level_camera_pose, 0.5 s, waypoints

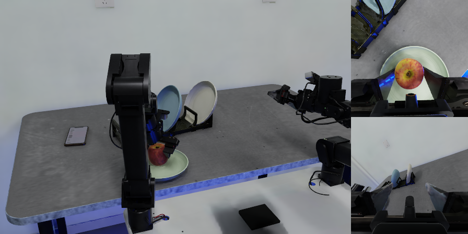R 348 391 1064, -63 13 77, 73 44 52, 90. L -58 557 975, 18 90 39, 91 0 -42, 71. Camera 598, 0 40 92, 100 0 0
R587598516437513577573544552090 L485639494518590539591500458071

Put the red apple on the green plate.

L484630490518590539591500458090
